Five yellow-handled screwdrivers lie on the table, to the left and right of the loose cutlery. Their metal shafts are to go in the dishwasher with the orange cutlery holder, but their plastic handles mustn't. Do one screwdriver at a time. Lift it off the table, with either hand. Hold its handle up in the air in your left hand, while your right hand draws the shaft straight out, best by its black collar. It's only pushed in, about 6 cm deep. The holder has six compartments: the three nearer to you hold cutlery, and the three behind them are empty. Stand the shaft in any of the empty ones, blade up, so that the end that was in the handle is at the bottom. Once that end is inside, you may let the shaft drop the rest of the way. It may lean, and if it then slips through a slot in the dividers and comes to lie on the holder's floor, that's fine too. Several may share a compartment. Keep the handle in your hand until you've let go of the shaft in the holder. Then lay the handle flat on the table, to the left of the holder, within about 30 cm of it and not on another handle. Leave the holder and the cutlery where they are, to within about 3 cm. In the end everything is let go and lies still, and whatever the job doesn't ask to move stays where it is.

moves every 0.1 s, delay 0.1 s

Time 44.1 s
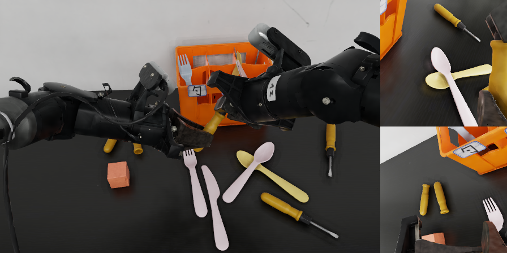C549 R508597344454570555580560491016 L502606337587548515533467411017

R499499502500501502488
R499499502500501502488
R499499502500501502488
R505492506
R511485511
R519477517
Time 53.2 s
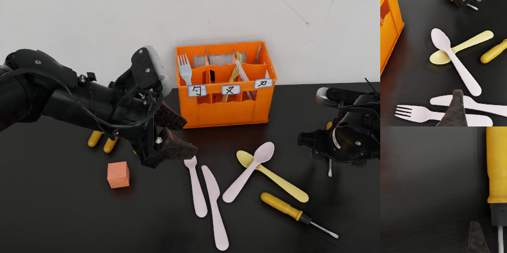C549 R563636347515589542596498472038 L494598330574565516526494404055

R505516504
R504511502
R503507500
R503505499500502501463
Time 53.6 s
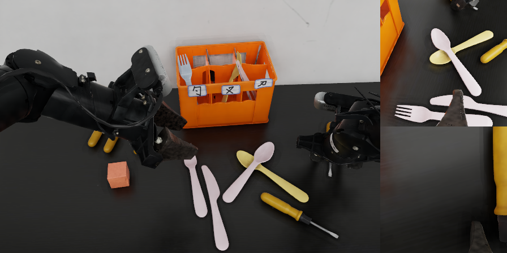C549 R563639349514589543596498472038 L495598330574565516526494404055

R504505499499502501463
R504505498499502501478
R504505498499502501487
R504505498499503501487
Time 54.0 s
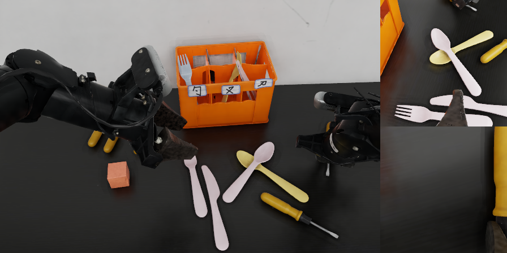C549 R563639349514589543596498472014 L495598330574565516526494404055

R504505498499503501487
R503499497499497499490
R502494497500492497490
R498484497500482494490
R494475495501474492490
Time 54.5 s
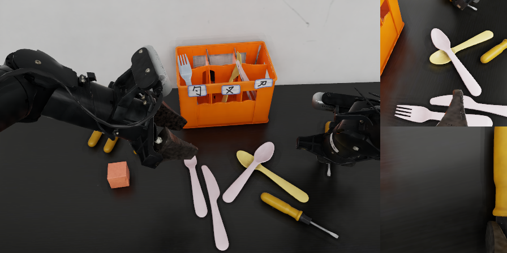C549 R563638349514589543598495478014 L495598330574565516526494404055

R487468494503467490490
R481468492503463489490
R476470491504461488490
R472471490505461488490
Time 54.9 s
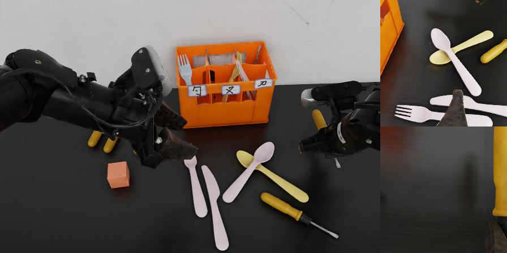C549 R559627348506587550596481521014 L495598330574565516526494404055

R470473489506461488490
R469474489506461487490
R468476489507461487490
R467477488508461488490
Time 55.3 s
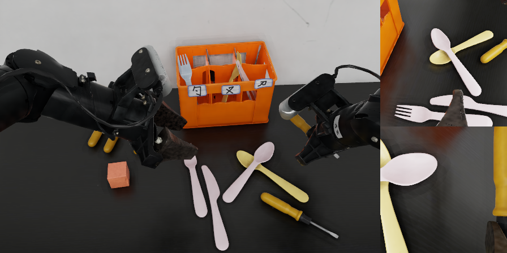C549 R549619345496584554572465560014 L495598330574565516526494404055

R465476489509462488490
R465477489510462488490
R464477489511463488490
R464475490513463488490
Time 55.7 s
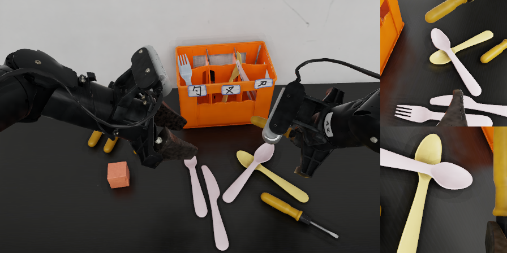C549 R538613341484582556533451581014 L495598330574565516526494404055

R463474491514463488490
R462473491515463489490
R463474492515465490490
R465475492515467490490
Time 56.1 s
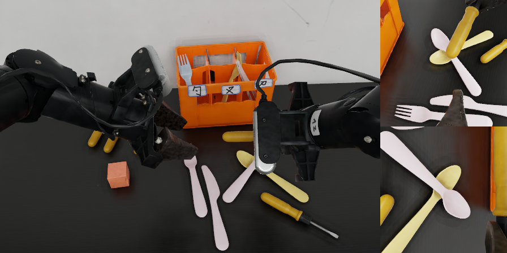C549 R527608338472578556487439578014 L495598330574565516526494404055

R470477493514472493490
R474480494512477495490
R481483496509484497490
R486485497507489499490
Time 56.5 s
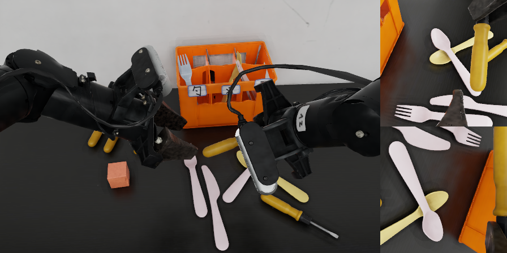C549 R518604336463575555458434562014 L495598330574565516526494404055

R492489499505495501490
R495491499503499503490
R497492500502501504490
R498492501501501504490
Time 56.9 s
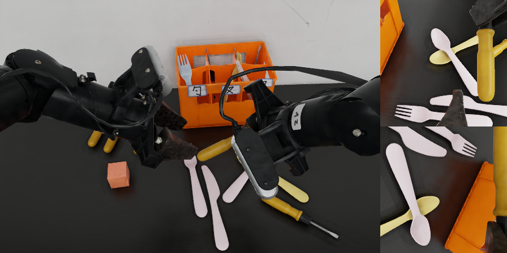C549 R517603336461574555454433558014 L495598330574565516526494404056

R498493501501501503490
R498493500501501503490
R499493500501502504490
R499493501501502504490
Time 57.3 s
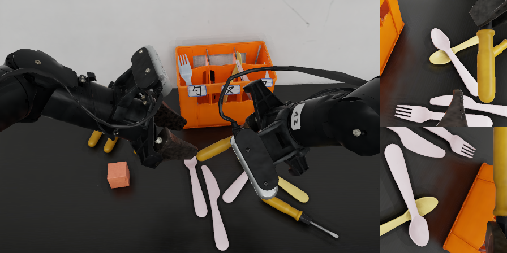C549 R516603335461574555453433558014 L495598330574565516526494404056

R499493501501502503490
R499493501501502503490
R499493501501502504490
R499493500501502504490
R499493500501502503490
R499493501501502503490
R499493501501502504490
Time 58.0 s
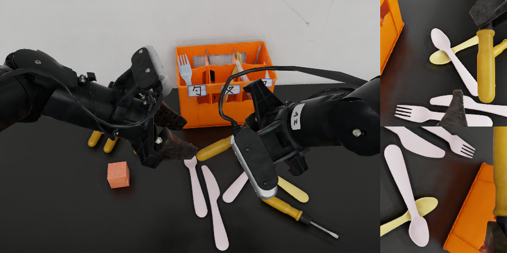C549 R516603335461574555454433558014 L495598330574565516526494404056

R499493501501502504490
R499493501501502503490
R499493501501501503490
R499493501501502503490
R499493501501502503490
R499493501501502503490
R499493501501502504490
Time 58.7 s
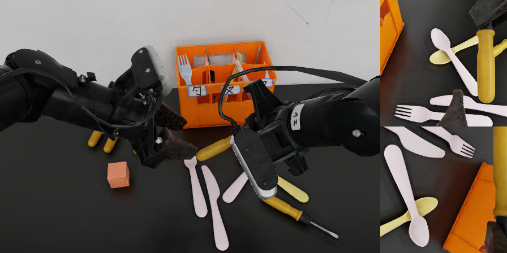C549 R516603335461574555454433558014 L495598330574565516526494404056

R499493500501502504490
R499493500501501503490
R499493501501501503490
R500497500500501502490 L506505500500500500494
R500500500500500500490 L511511501500500500494
L518518503500499500490
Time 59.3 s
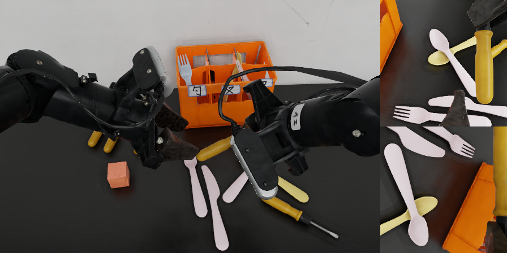C549 R516603335461574555453433557014 L496598329574565514525493403052

L521524506501498500493
L519522508501498500492
L516519508501498501495
L511514507
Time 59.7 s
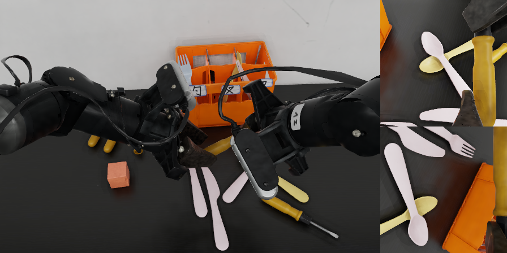C549 R516603335461574555453433557014 L503605330575565514525493403040

L508510507
L504506506501499500460
L501503506501499500460
L500501505502499500477
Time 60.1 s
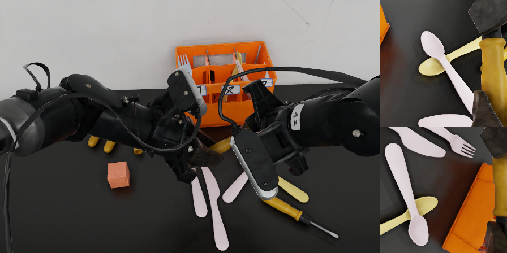C549 R516603335461574554452433557014 L505608331574566515526493404017

R499498500 L501500502501500500484
L501500502501500500485
L501500502501499500485
R500498501501501501521 L501500502
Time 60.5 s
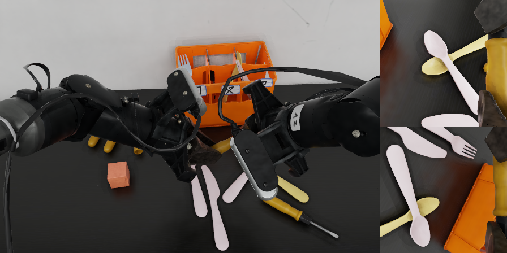C549 R516603335461574554453433558014 L505608331574566515525493404017

R500498501501501501521 L501500502
R500499501501500501515 L501500502
L500500503
L500500503
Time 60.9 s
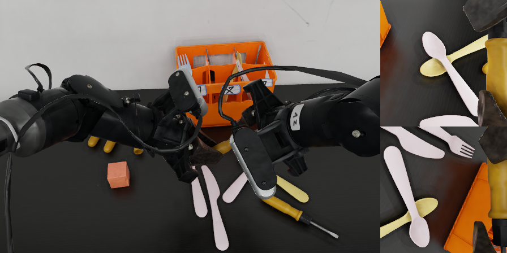C549 R516603335461574555455433558034 L505608330574565515525493403017

L500500502
L499500502
R505493493
R509486487 L499500502
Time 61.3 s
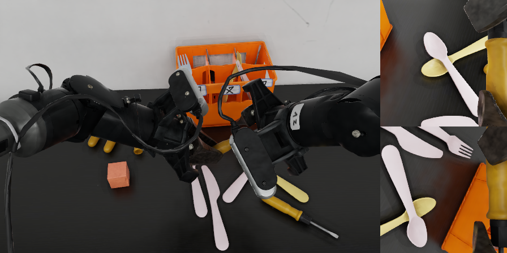C549 R516602335460573555454432557034 L505608331574565515526494404017

R511482483495506505500 L499499503500499499490
R512484481490512510500 L499499503
R510490483483521517500 L498498504499497498490
R509493487479527522500 L498497504499497497490
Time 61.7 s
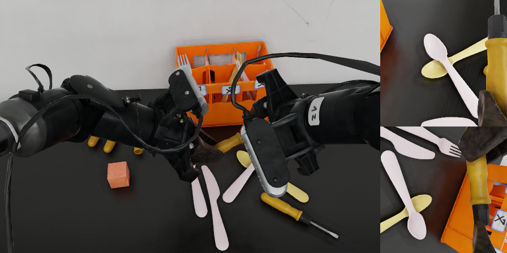C549 R518595331459572556464430562034 L506608331575565516526493404017

R508495491477530525500 L498496504499496496490
R507495493476531526500 L497496505499496496490
R506495495476531527507 L496495506499496496490
R506494497476532527507 L496494506499496496490
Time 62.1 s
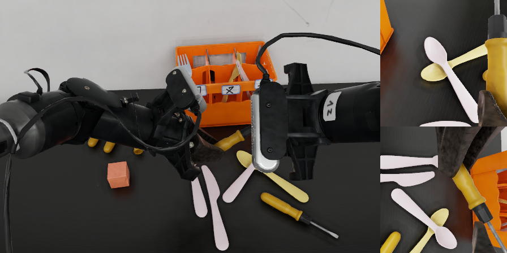C549 R520591329456572554511445583037 L506607331577562517529490405017

R507493499476532527507 L496494506499496496490
R507492501476532527500 L496494504499496496490
R507491503477532527500 L496494504500496496490
R506489505477532527500 L497493504500496496490
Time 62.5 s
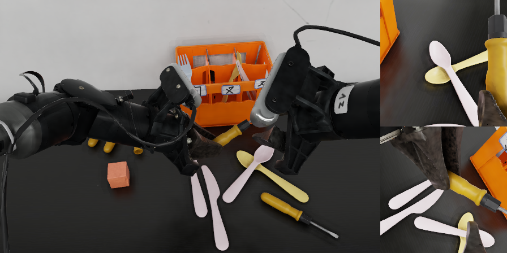C549 R521589329454571552554476581044 L505606333579559519532487406017

R504488506477531528506 L497492505500496496490
R503488506477530528506 L496491505500496496490
R501490506477530528506 L496491505500496496490
R499491507477530528500 L496491505500495496490
